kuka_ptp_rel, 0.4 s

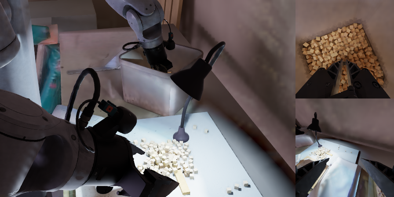R joints 14 57 -9 -129 55 31 50, 251 -389 286, 75 34 -57, 40 -92 -1, 82. L joints -11 -34 44 -99 -150 14 47, 438 297 53, 26 10 -96, 34 -94 0, 8. Camera 151 -793 655, 18 84 -51, 98 -21 0

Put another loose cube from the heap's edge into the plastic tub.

L: PTP_REL {A1 -0.95, A2 0.31, A3 -0.08, A4 -0.50, A5 -0.38, A6 0.38, A7 0.62}
L: GRIP(23.2)
